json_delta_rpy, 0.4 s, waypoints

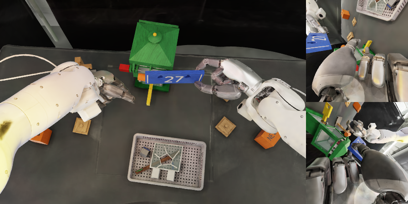R 524 -100 253, 0 88 -48, -100 1 0, 8, tips -43 -85 194, -41 -100 193, -25 -77 96, -5 -80 91, 13 -87 82. L 498 84 158, -31 -71 -63, 55 40 -73, 29, tips -46 76 196, -44 113 195, -25 77 98, -4 79 93, 14 85 83. Camera 237 13 950, 30 0 -95, 1 -100 0

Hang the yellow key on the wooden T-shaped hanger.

{"right": {"position": {"x": 0.0, "y": 0.1, "z": 0.0}, "rotation": {"roll": 0.1, "pitch": 0.0, "yaw": 0.0}, "grip": 0.00, "thumb": {"thumb_x": 0.0, "thumb_y": 0.2, "thumb_z": 0.1}, "ring": {"ring_x": 0.0, "ring_y": 0.1, "ring_z": 0.1}}, "left": {"position": {"x": -1.2, "y": -10.4, "z": -55.7}, "rotation": {"roll": -11.7, "pitch": 18.8, "yaw": 15.9}, "grip": 0.34, "thumb": {"thumb_x": 0.4, "thumb_y": 0.8, "thumb_z": -0.3}, "middle": {"middle_x": 0.0, "middle_y": -0.1, "middle_z": 0.1}, "ring": {"ring_x": -0.1, "ring_y": 0.1, "ring_z": -0.1}}}
